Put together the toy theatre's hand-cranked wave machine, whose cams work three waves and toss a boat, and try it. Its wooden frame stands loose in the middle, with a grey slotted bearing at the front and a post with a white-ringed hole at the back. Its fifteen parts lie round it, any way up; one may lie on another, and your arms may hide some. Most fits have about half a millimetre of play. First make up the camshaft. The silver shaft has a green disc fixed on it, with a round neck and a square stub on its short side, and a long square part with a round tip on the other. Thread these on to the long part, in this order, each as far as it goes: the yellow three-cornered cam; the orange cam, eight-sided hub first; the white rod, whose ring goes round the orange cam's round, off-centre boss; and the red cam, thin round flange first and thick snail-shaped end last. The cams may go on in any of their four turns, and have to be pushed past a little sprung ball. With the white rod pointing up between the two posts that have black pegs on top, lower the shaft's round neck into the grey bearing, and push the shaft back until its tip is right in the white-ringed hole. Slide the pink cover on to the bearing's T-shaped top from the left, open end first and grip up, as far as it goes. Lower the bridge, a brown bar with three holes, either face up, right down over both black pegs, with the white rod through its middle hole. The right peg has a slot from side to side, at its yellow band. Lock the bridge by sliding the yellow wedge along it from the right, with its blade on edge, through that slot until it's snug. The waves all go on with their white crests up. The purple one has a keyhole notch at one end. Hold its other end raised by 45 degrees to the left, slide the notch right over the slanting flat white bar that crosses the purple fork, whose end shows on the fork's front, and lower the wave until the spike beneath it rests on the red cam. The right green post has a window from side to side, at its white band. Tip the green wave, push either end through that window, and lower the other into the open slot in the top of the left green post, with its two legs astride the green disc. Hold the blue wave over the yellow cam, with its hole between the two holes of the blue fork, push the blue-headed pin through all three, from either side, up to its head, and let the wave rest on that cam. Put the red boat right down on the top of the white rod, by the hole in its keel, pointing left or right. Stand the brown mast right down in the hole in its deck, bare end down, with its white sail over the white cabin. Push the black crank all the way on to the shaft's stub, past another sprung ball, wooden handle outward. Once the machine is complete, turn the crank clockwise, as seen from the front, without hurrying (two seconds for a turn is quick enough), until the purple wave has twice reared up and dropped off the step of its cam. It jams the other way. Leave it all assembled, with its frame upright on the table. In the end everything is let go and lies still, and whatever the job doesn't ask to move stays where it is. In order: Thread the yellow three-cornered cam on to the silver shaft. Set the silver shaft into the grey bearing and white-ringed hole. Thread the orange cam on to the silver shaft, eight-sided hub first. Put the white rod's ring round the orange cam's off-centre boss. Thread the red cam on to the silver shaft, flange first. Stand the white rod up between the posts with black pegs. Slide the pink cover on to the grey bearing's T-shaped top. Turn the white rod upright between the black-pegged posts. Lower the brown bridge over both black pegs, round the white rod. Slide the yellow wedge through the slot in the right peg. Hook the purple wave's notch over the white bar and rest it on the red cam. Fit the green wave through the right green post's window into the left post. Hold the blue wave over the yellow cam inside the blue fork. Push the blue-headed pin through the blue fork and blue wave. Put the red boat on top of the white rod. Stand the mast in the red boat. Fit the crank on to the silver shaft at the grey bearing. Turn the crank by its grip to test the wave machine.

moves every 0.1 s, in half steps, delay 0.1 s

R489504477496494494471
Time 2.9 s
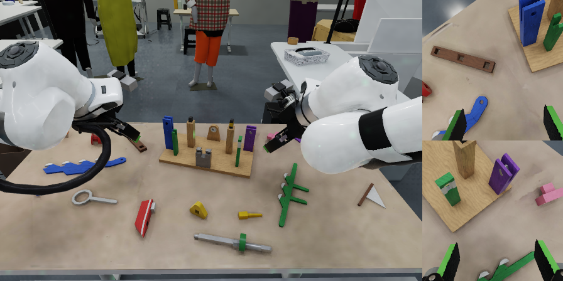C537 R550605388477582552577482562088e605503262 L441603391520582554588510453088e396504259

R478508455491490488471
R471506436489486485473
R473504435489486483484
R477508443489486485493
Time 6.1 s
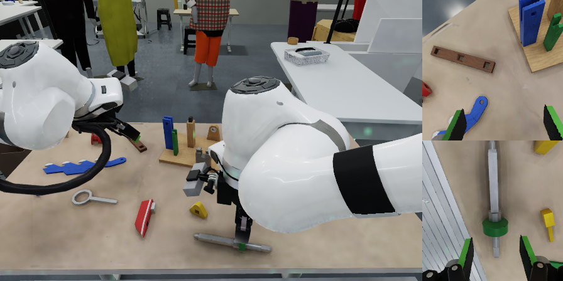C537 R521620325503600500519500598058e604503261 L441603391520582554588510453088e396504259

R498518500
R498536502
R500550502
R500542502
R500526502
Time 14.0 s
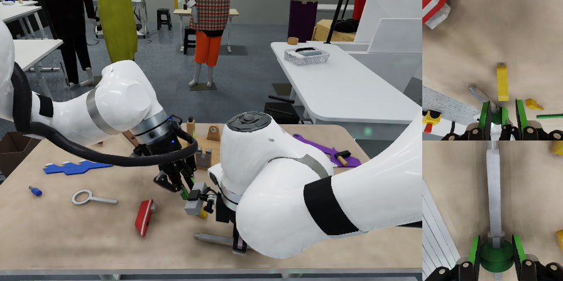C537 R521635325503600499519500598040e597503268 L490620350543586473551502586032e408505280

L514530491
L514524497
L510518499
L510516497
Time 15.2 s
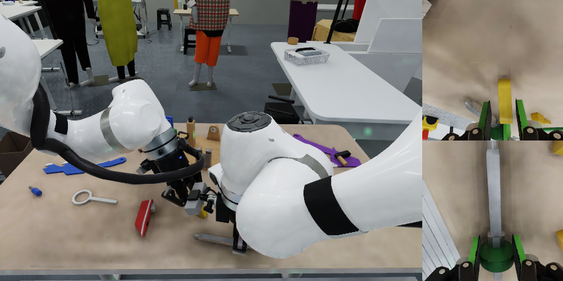C537 R521635325503600499519500598040e597503268 L494629347543586473551502586032e411506284

L502500502500500500468
L502500502500500500472
L502500502500500500482
L500502500500500500486
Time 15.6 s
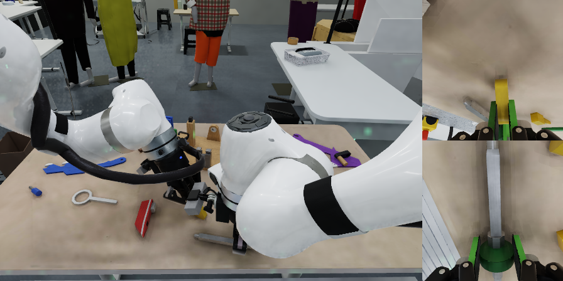C537 R521635325503600499519500598040e597503268 L494629347543586473551502586014e411506284

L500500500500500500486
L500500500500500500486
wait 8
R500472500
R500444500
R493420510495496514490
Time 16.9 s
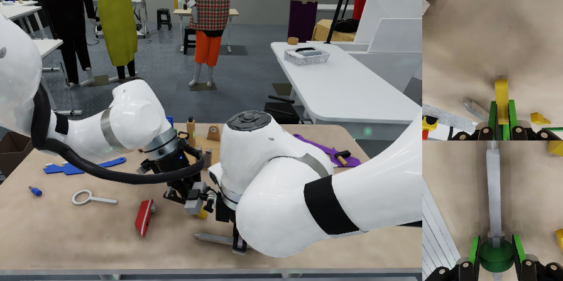C537 R521633326503600499519500598040e598503267 L494630347543586473551502586014e411506284

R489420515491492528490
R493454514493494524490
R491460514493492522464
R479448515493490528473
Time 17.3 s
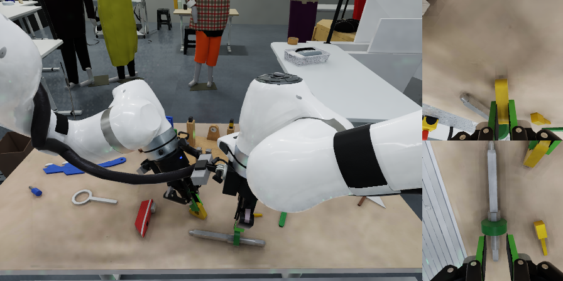C537 R519620329488599495514507599018e607503261 L494630347543586473551502586014e411506284

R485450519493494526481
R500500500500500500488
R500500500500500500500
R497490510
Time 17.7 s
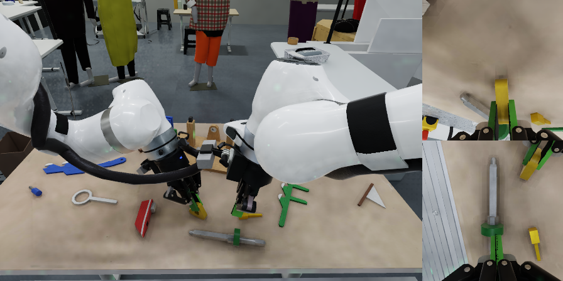C537 R517616331481598493511509599000e609504261 L494630347543586473551502586014e411506284

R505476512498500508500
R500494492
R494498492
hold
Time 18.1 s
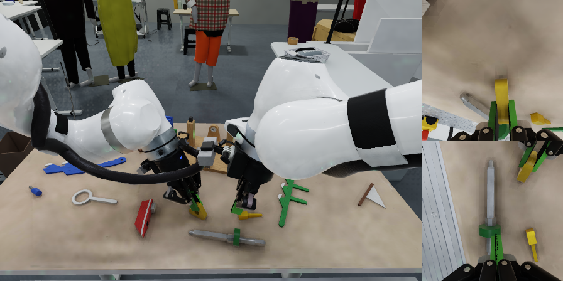C537 R517614333478597492511510599000e609504261 L494630347543586473551502586014e411506284

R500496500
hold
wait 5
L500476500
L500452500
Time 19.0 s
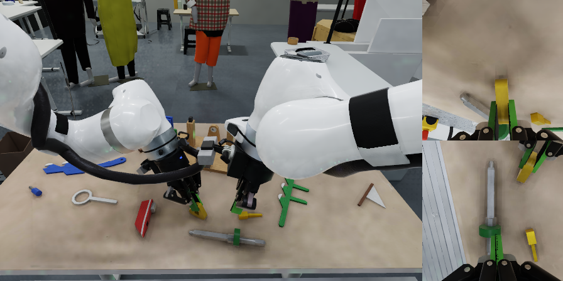C537 R517613333477597492511510599000e610504261 L495629347543586473550502586014e411506283

L488434503507504490490
L472436507511508481490
R499504486502500492540 L459450510515508473490
R497508472503502484540 L457456510518508471490
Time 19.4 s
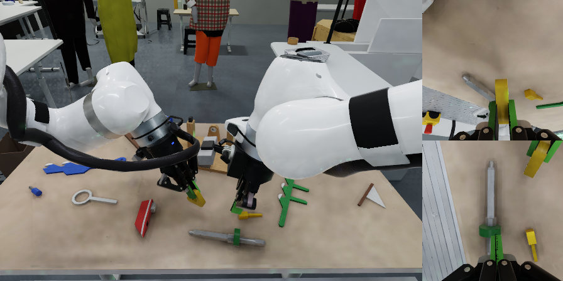C537 R518614332478597492511510599001e609504261 L492617349550583476553492584014e406504275

R497512472508504470540 L457458512520508471490
R501510484510506464540 L453460512520508471490
R500526498510504470536 L455458514521508473490
R498538502505502482527 L457460512521508473490
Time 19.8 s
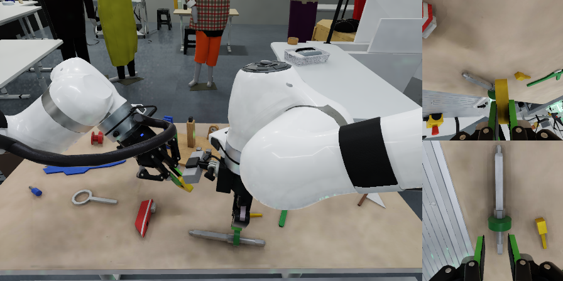C537 R518616327497600498515503599035e606503261 L483608353565575485554469578014e400503267

R502530504502502492518 L476476505513504485490
R500510506502500498508 L478480505511502487490
R498496504 L480478507515504487490
L472472509515502483490
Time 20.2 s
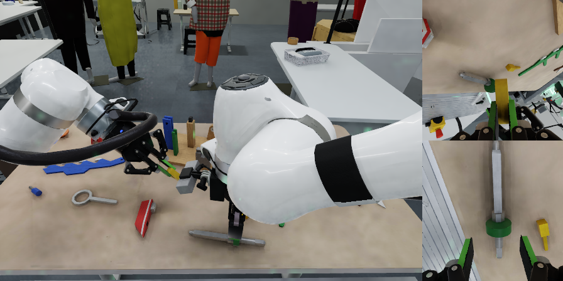C537 R517620327502600499516500599058e601503264 L477602356574566491551452571014e396504262

L478484499509502488490
L488488501506502492490
L490488503506502492490
L488484503506502492490
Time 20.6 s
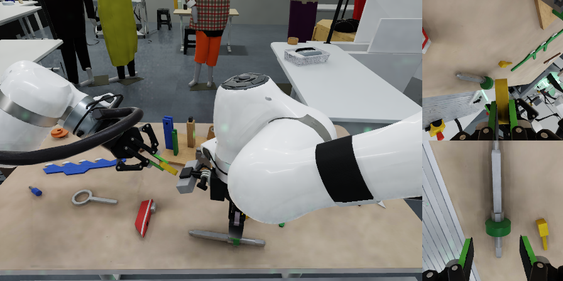C537 R518620327503600499516500599058e602503264 L473599357578562494549444567014e394504259

L486488501506502492490
L488490499506502494490
L488490499506500494490
L490488499506500494490
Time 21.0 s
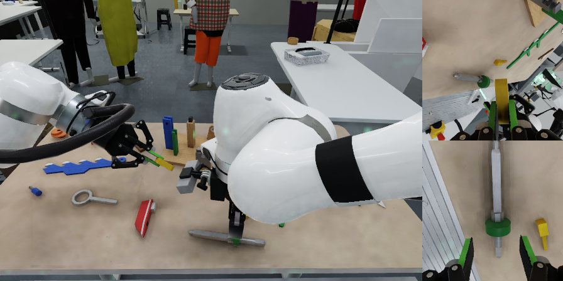C537 R518620327503600499516500599058e601503264 L471597357581559496547440564014e393504258

L494492500504500496490
L498498498
hold
hold
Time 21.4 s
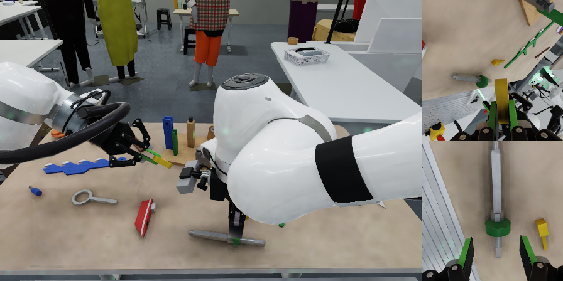C537 R518620328503600499516500599058e601503264 L470596358582558497546438563014e392504257

R500520500
R502538500
R502548500
R500540502
R498526500
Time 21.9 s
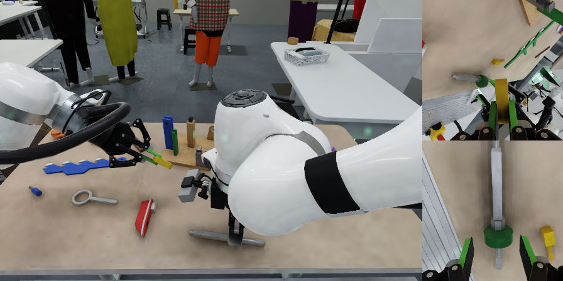C537 R518628328503600499515500599058e598503267 L470597357582558497546438563014e392504257

R500522500502500498500
R502518500
R500516500
R500514500
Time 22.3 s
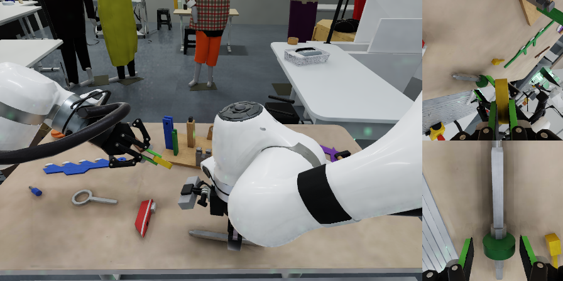C537 R518632327503600500515500599058e596503269 L470596357582558497546438563014e392504257

R500514500
R500510500
R500510500
R500510500
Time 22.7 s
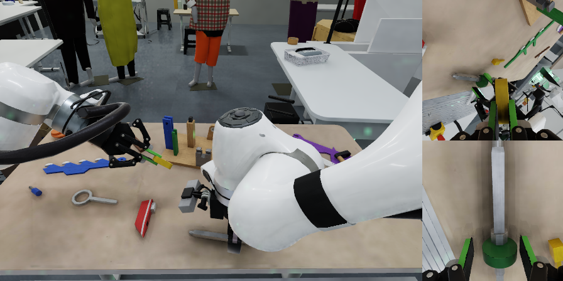C537 R518634327503600500515500599058e595503271 L470596357582558497546438563014e392504257

R500508500
hold
R500498502500502500460
R500498500500502500460
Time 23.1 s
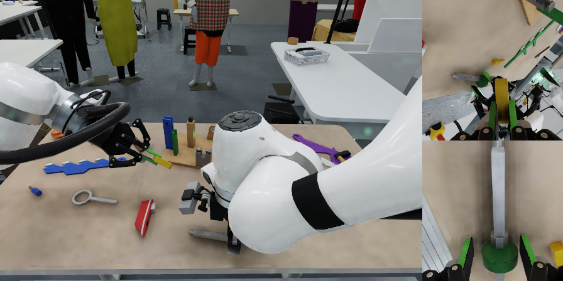C537 R518636327503600500515500599056e595503271 L470596357582558497546438563014e392504257

R500500500500500500460
R500500500500500500460
R502500500500500500460
R502500500500500500460
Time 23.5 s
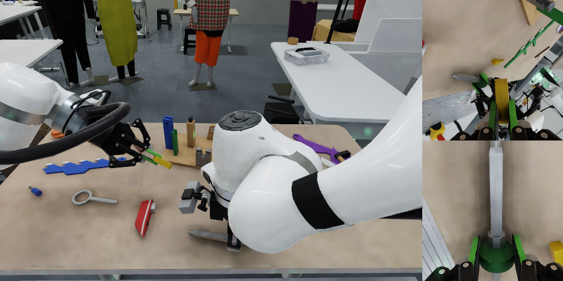C537 R518636328503600500516499599040e595503271 L470596357582558497546438563014e392504257

R502500498500500500460
R502500498
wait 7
R498472500
R498444500
R489428515495496514490
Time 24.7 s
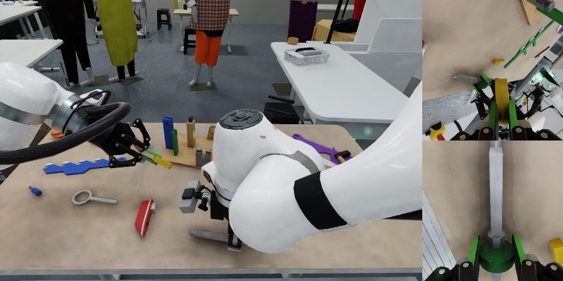C537 R518633327503600500516499599040e596503270 L470596357582558497546438563014e392504257

R483438527491492528490
R480458545488490537490
R476464545492488536490
R470462545492490536490
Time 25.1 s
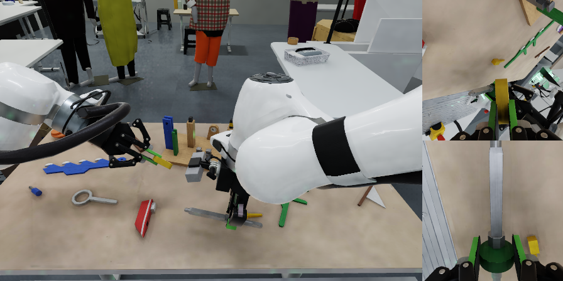C537 R514620335481598493508508599040e603503267 L470596357582558497546438563014e392504257

R468462544492490536490
R469462549492490538490
R469466549494490538490
R467464548494490538490
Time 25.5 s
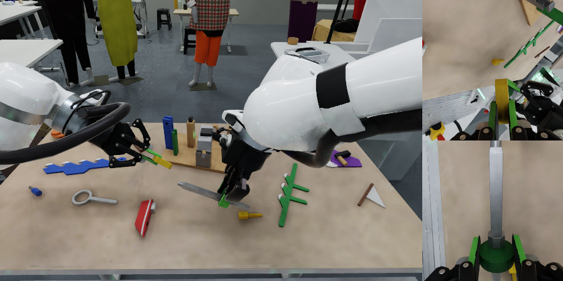C537 R509613343459590487499514599040e604503270 L470596357582558497546438563014e392504257

R467464548494490538490
R467462550496490538490
R469464550496492538490
R469462549496492538490
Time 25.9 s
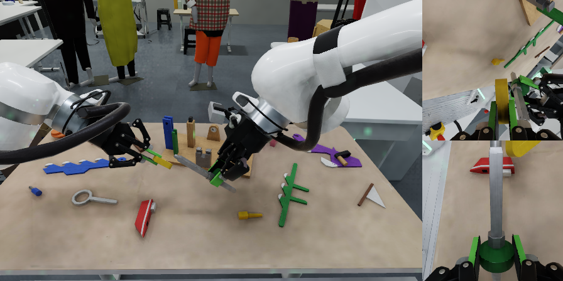C537 R502604354435573480488515598040e602503277 L470596357582558497546438563014e392504257

R471462551498492538490
R471462553498494538490 L500488506511502489490
R471464551498494538490 L501478512521502479490
R471464553500494538490 L499474512527500475490
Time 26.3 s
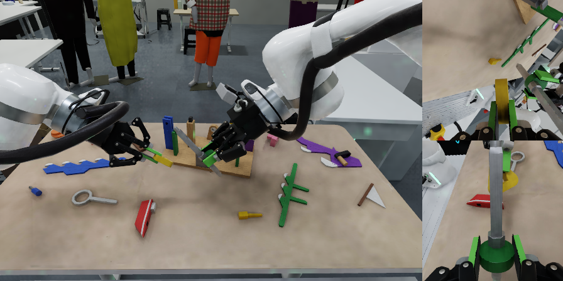C537 R497596363418553476479512597040e597505285 L470594359586551501542430558014e391504256

R471464553500494538490 L503476510527502477490
R471462553498496538490 L503474512527500477490
R473462553498496538490 L501476514527498479490
R473464553500498538490 L501478514527496479490
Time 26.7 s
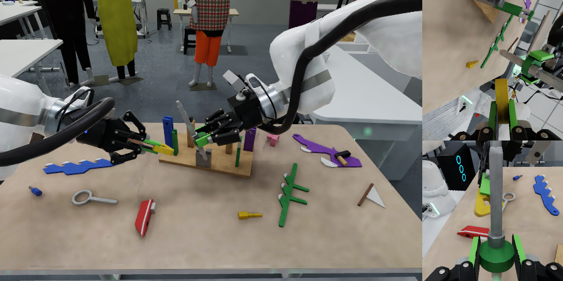C537 R492589372409531473474507596040e591507293 L470589361592538508531415543014e389505255

R473464549500498536490 L503474510527498479490
R484480531501498522490 L502486508517498487490
R489482527501498518490 L502490508514498491490
R487478525501500520490 L504486508516498491490
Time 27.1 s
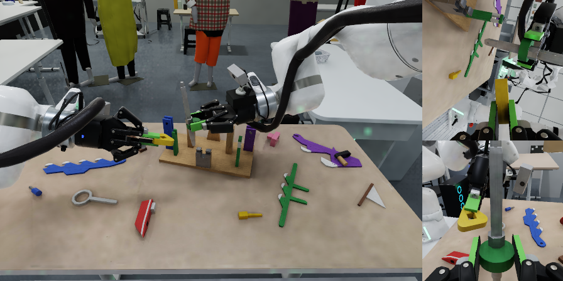C537 R488583380405511472472500596040e586512302 L471585363596525515520406529014e388505255

R484478529499500522490 L502486508517496489490
R491494520499498512490 L500494504510498493490
R495496510 L502490506512496491490
R500498504 L502484508519496489490
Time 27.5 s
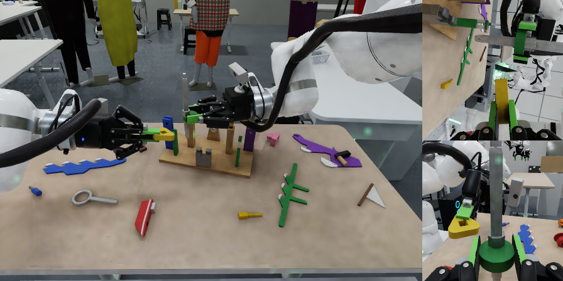C537 R485580384404500472472497596040e583514307 L471582364597517520513403519014e387505255

L502486508519496489490
L502494504508498492490
L502494508508498494490
L502492508512496493490
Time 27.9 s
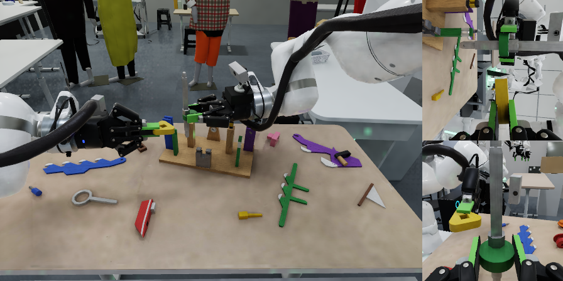C537 R485580384404500472472497596040e583514307 L471579365597508523506401509014e387505256

L502488508514494491490
L502492506514496491490
L502496504508498494490
L500502504
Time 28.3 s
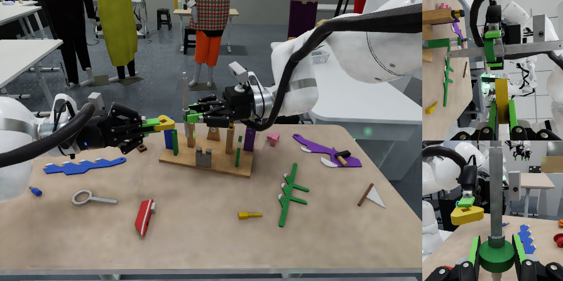C537 R485580384404500472472497596040e583514307 L471577367596500527500400499014e387505257

hold
hold
hold
hold
hold
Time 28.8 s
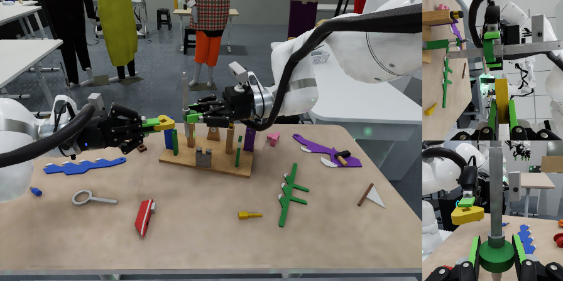C537 R485580384404500472472497596040e583514307 L471577367596499527500400499014e387505257

L508478508500510502490
L513454517500518502490
L517424529498528502490
L518416533498534500490
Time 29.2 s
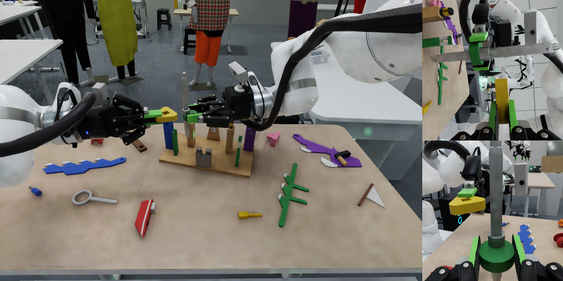C537 R485580384404500472472497596040e583514307 L473570369598500519500400498014e388505260

L522408535500538502490
L522408539500538502490
L526416541498538502490
L530424548498538502490
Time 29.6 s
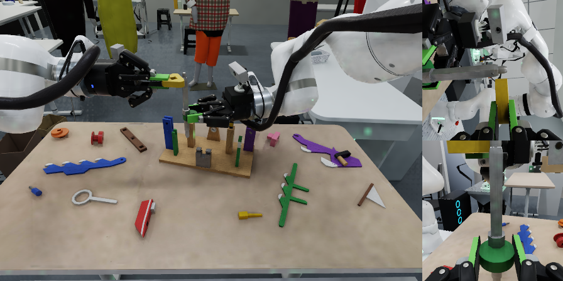C537 R485580384404500472472497596040e583514307 L478551376600500493500400498014e393504273

L522468539500524502490
L511500521500510502490
L498516500498502500490
L498508498
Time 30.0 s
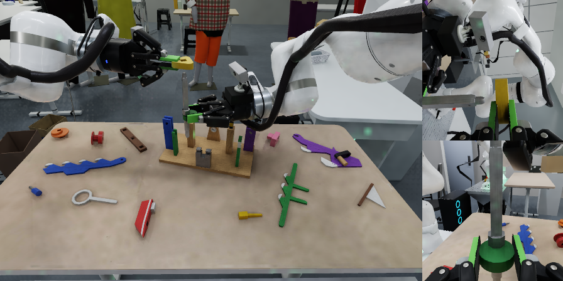C537 R485580384404500472472497596040e583514307 L482546383598501479501400499014e401506288

L504508506500504500490
L504512508500506500490
L502506506
hold
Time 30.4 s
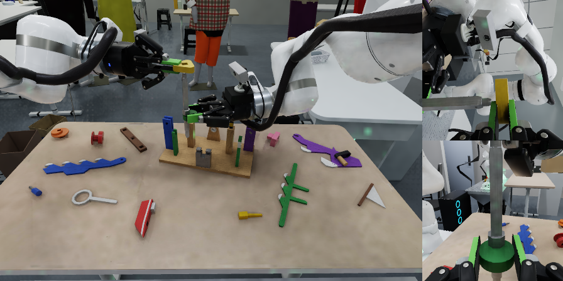C537 R485580384404500472472497596040e583514307 L483548384597501476501400498014e402507290

L496496498
L498496498
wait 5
L498504498
L496508498
L496512498
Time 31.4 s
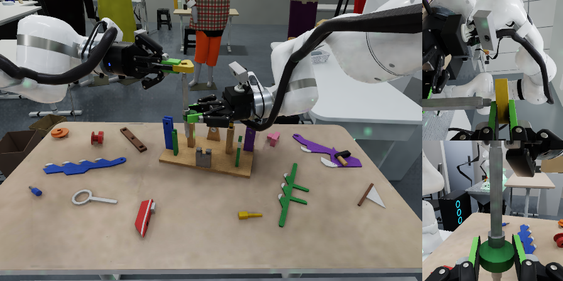C537 R485580384404500472472497596040e583514307 L483548384597501476500400499014e402507290

L498514498
L500514500
L500516502
L500516502
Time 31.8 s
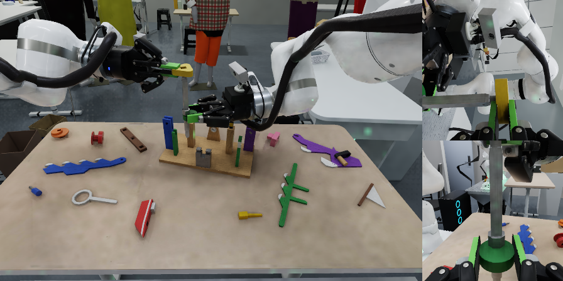C537 R485580384404500472472497596040e583514307 L482550383597501476500400499014e402507291

L500514500
L500514500
L500516502
L502516502
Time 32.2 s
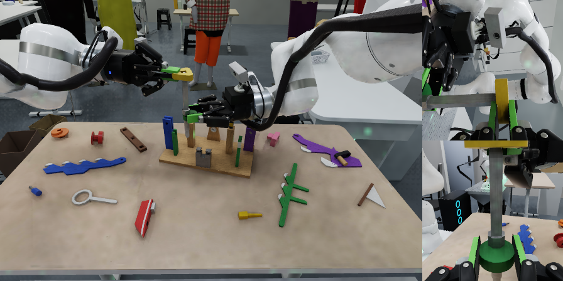C537 R485580384404500472472497596040e583515307 L482553384597501476501400499014e402507292

L500516502
L500514502
L500516502
L500518502
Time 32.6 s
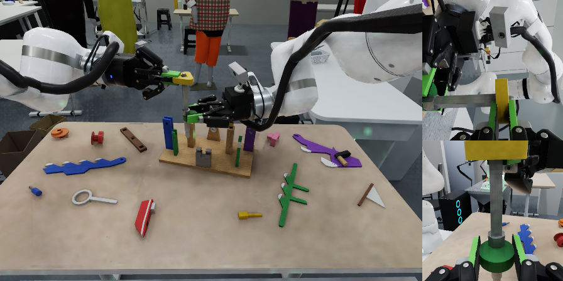C537 R485580384404500471471497596040e583515307 L482555383597501476501400499014e403508292

L500516502
L500514500
L500514502
L500516502
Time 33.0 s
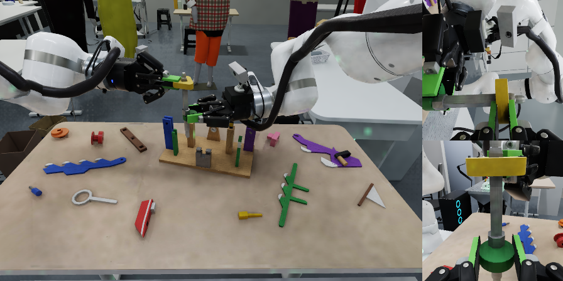C537 R485580384404500471471497596040e583515307 L482558383597501476501400499014e403508294

L500516502
L500516502
L500514502
L500512502
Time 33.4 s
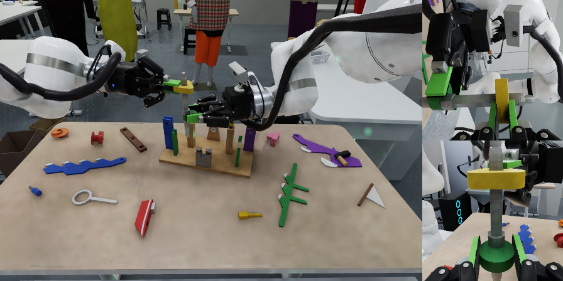C537 R485580384404500471471497596040e583515307 L482560383597501476501400499014e404508294

L500514502
L500514502
L500514502
L500514502
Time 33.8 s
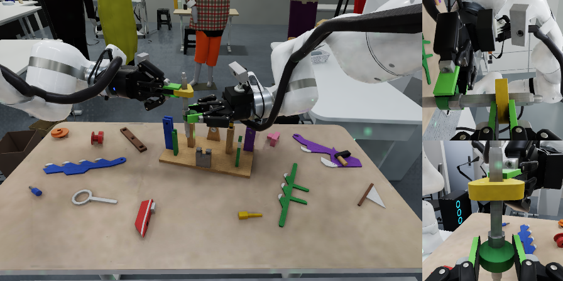C537 R485580384404500471472497596040e583515307 L482563383597501476501400499014e404509296

L500514502
L500514502
L500516502
L500514502
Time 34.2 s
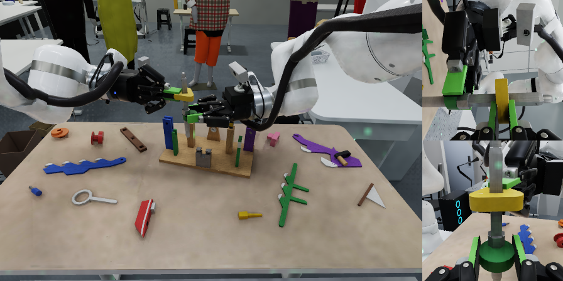C537 R485580384404500472472497596040e583515307 L482565383597501476501400499014e405509296

L500514500
L500514502
L500514502
L500514502
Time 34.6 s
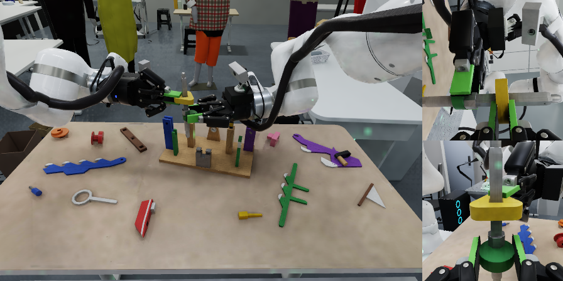C537 R485580384404500472472497596040e583514307 L482568383597501476501400499014e405510297

L500514502
L500514502
L500514502
L500514500
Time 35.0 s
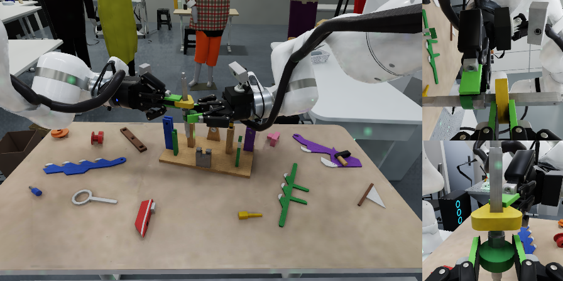C537 R485580384404500472472497596040e583514307 L483571383597501476501400499014e406510299

L500514500
L500514502
L500516502
L500516502
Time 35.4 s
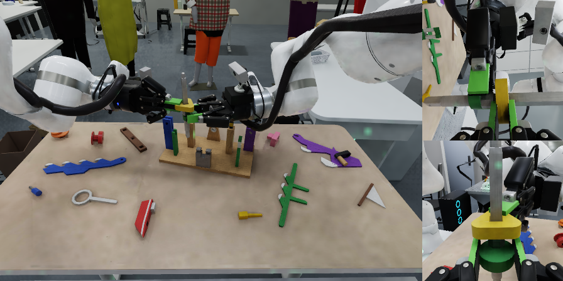C537 R485580384404500472472497596040e583514307 L483573383597501476501400499014e406511300

L500514502
L500510502
L498508502
L498508502
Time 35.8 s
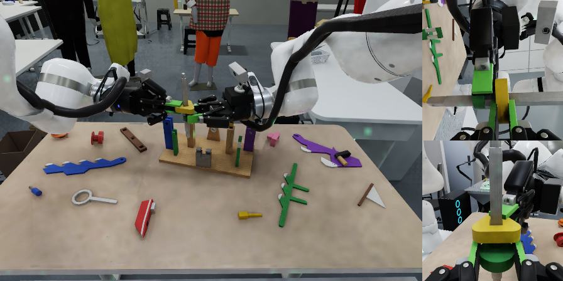C537 R485580384404500472472497596040e583514307 L483574383597500476500400499014e407511301

L498508502
L500508502
L500508502
L500508502
L500508502
L500506500
L500504500
L500504500500500500514
L500506500500500500508
L498506500500500500508
R500504498
